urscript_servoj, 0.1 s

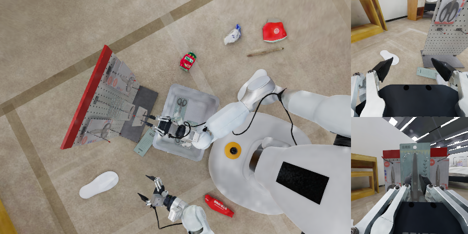R joints -33 74 -37 84 11 20 62, 597 9 466, 94 2 35, 3 -100 -2, 19. L joints 57 -20 15 -112 -65 -10 -37, 505 324 309, 90 0 -43, 0 -100 0, 95. Camera 465 -18 1184, 1 -4 -100, -93 -37 0
servoj([-0.5755, 1.2978, -0.6442, 1.4576, 0.1987, 0.3553, 1.0782]) # right
rq_move(205) # right
servoj([0.9933, -0.3488, 0.2659, -1.9610, -1.1432, -0.1677, -0.6492]) # left
rq_move(2) # left

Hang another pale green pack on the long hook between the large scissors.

servoj([-0.5641, 1.3073, -0.6438, 1.4310, 0.2082, 0.3659, 1.0698]) # right
rq_move(240) # right
rq_move(1) # left
